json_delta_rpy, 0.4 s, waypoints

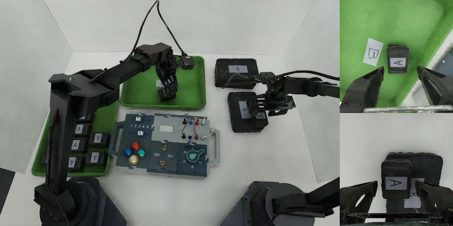R 321 -328 76, 0 0 -100, -4 100 0, 66. L 446 34 78, 0 -2 -100, -94 -34 1, 66. Camera -3 0 746, 44 3 -90, 1 -100 -2

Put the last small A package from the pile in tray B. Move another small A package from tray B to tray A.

{"right": {"position": {"x": -4.3, "y": -0.3, "z": -14.7}, "rotation": {"roll": -0.1, "pitch": 0.6, "yaw": -0.1}, "grip": 1.00}, "left": {"position": {"x": 2.8, "y": 3.4, "z": -47.2}, "rotation": {"roll": 1.5, "pitch": 0.3, "yaw": 0.1}, "grip": 1.00}}
